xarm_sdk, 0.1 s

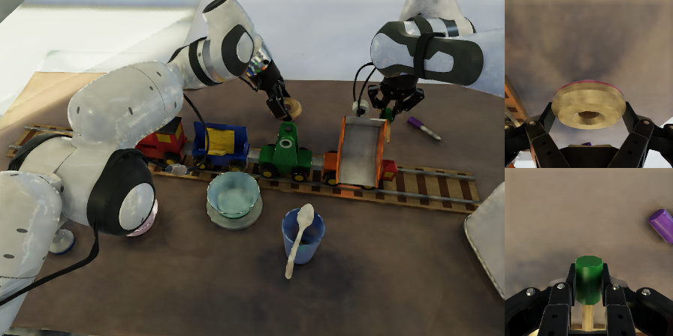R 736 -269 62, 2 0 -100, -8 -100 0, 24. L 756 -10 50, 5 -49 -87, 100 7 2, 84. Camera 9 2 705, 63 8 -77, 9 -100 -3
right.set_servo_cartesian([736.3, -269.0, 62.4, 179.9, -1.2, -4.7])
right.set_gripper_position(236)
left.set_servo_cartesian([755.9, -9.6, 50.4, 178.9, 29.7, 93.2])
left.set_gripper_position(813)

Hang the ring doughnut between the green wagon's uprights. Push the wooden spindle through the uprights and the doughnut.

right.set_servo_cartesian([725.8, -246.9, 140.0, 187.2, 0.5, -4.7])
right.set_gripper_position(0)
left.set_servo_cartesian([750.7, -9.0, 109.7, 166.5, 25.4, 79.5])
left.set_gripper_position(419)
